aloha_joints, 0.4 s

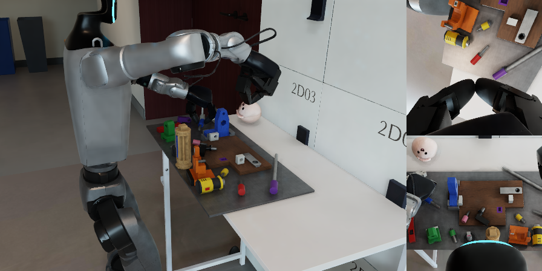R joints -99 -69 92 -14 8 49 35, 331 -163 221, -23 -7 -97, 94 26 -24, 0, tips -13 83 122, -12 91 121, -50 44 58. L joints -35 52 -52 17 40 8 -1, 352 209 37, 5 13 -99, 85 -53 -3, 16, tips 7 72 122, 10 96 128, 46 41 54. Camera -90 -920 514, 34 85 -40, 93 -37 1
[-0.609, 0.902, -0.908, 0.300, 0.699, 0.142, -0.021, 0.17, 0.007, 0.072, 0.122, 0.010, 0.096, 0.128, 0.046, 0.041, 0.054, -1.733, -1.210, 1.599, -0.247, 0.131, 0.847, 0.618, 0.00, -0.013, 0.083, 0.122, -0.012, 0.091, 0.121, -0.050, 0.044, 0.058]

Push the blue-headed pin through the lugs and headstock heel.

[-0.617, 0.910, -0.889, 0.296, 0.696, 0.157, -0.015, 0.00, 0.007, 0.072, 0.122, 0.010, 0.096, 0.128, 0.046, 0.041, 0.054, -1.733, -1.210, 1.599, -0.247, 0.131, 0.847, 0.618, 0.00, -0.013, 0.084, 0.121, -0.012, 0.092, 0.121, -0.050, 0.044, 0.058]
